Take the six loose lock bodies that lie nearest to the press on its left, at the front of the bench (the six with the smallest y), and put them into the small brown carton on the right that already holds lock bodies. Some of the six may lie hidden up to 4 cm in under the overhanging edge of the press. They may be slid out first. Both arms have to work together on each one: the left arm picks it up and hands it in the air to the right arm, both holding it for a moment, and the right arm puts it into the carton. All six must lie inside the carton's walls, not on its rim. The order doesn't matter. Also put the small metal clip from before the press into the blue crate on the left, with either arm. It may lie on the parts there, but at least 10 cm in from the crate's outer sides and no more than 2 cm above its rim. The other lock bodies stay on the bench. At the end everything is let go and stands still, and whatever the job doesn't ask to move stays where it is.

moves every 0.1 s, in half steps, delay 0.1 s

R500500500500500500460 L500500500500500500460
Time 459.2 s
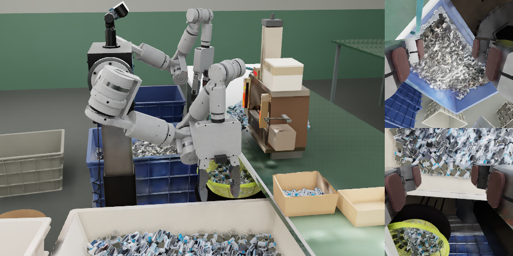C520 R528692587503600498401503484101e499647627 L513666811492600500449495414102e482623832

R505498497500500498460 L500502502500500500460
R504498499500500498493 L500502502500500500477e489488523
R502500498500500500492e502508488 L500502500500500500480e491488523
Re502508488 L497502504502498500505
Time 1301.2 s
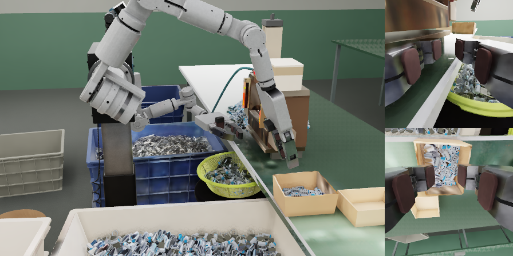C520 R586653578533594513484491598051e474518568 L557688722550506414414504450037e425689791

hold
hold
L501504494
L502508488
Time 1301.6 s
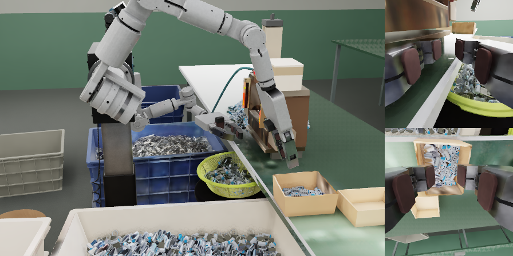C520 R586653578533594513484491598052e474518568 L557688722550506414414504450037e425689791

L504506486
L504506488
L501504490
L501504490
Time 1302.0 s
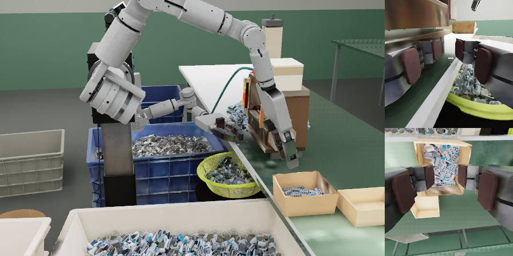C520 R586653578533594513484491598053e474518568 L557689721551506414414504450037e425689790

L501504492
L503504492e499500508
L503504492e499500510
L499504494
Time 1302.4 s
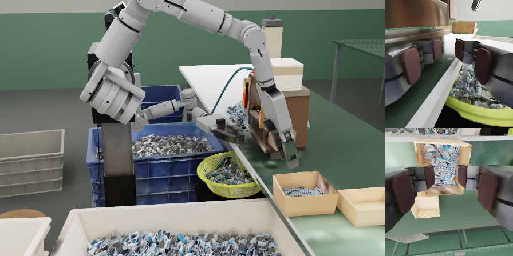C520 R586653578533594513484491598052e474518568 L558689719551506414414504449037e425689790

L501502496
L501502496
L501502494
L501502494
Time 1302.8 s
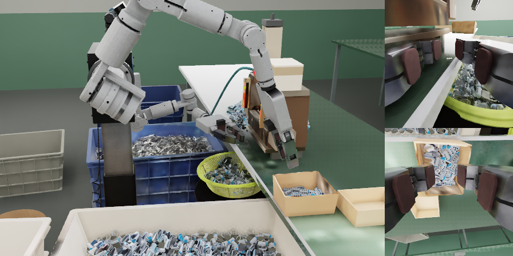C520 R586653578533594513484491598052e474518568 L558690718551506414414504450037e425689790

L501502496
L500504498
L500504500e498500512
L500504500e498500514
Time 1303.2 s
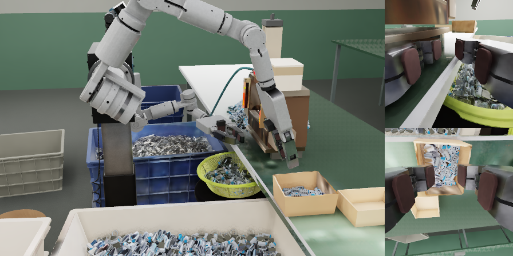C520 R586653578533594513484491598053e474518568 L558690717551506414414504450037e425689790

L498506500
hold
L500504500
L502504500
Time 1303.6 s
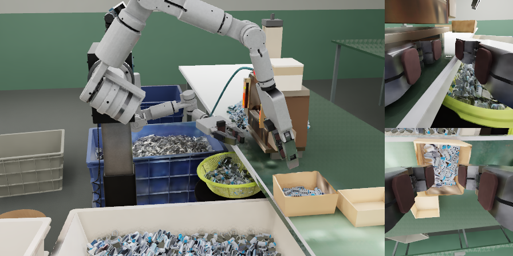C520 R586653578533594513484491598053e474518568 L558691717551506414414504450037e424689791

L502504500
hold
hold
hold
